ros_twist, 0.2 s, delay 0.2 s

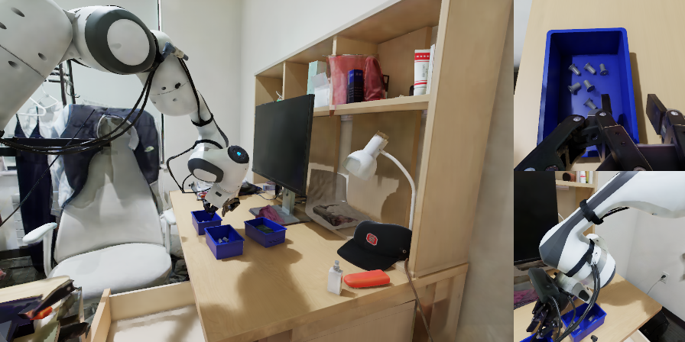R 620 292 62, 13 65 -75, 98 -22 -2, 40. Camera 191 -551 390, 58 80 -16, 81 -59 2

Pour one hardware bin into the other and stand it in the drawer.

twist: {linear: {x: 0.001, y: 0.001, z: -0.007}, angular: {x: -0.01, y: 0.00, z: -0.01}}
gripper: {position: 0.000}
